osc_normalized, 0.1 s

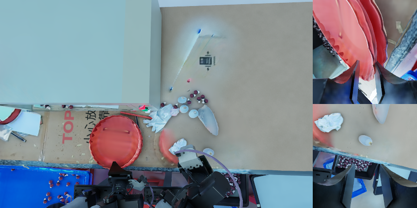R 175 -304 236, 55 -11 -83, 31 -89 32, 43. L 142 55 70, 72 4 -70, -70 -1 -72, 25. Camera 299 -209 987, 13 9 -99, 0 -100 -9

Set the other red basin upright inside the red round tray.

[0.000, 0.000, 0.000, 0.000, 0.000, 0.000, -0.01, -0.019, 0.000, 0.030, -0.004, 0.000, -0.004, -0.42]
